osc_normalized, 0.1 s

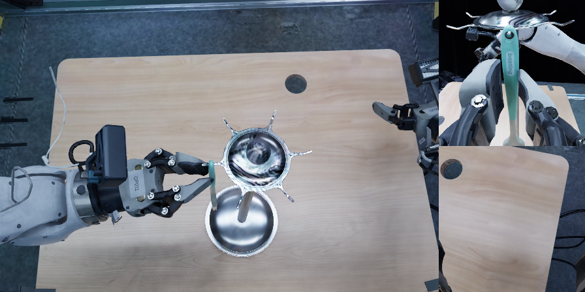R 560 -348 149, 79 21 -58, 25 -97 -1, 126. L 354 25 347, 11 -97 20, -99 -11 0, 13. Camera 176 12 932, 35 -1 -94, -2 -100 0

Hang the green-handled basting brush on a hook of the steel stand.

[0.000, 0.000, 0.000, 0.000, 0.000, 0.000, -1.00, -0.002, -0.002, 0.002, 0.004, -0.004, -0.002, 1.00]
